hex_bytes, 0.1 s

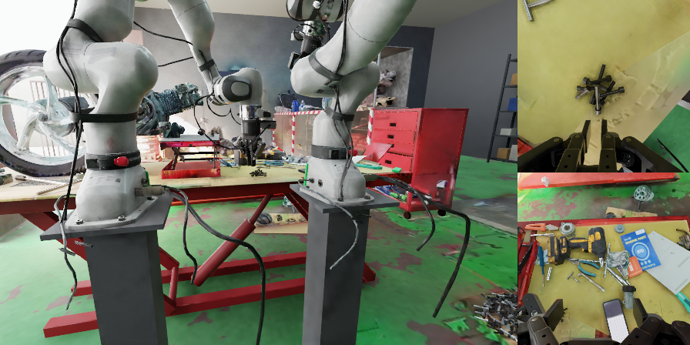R 190 -150 1108, -12 89 44, 98 2 22, 90. L -30 181 982, 0 100 0, 76 0 -65, 18. Camera 233, 0 22 98, 100 0 0

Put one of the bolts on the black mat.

80080080080080080000080C7FA856800800800CC7
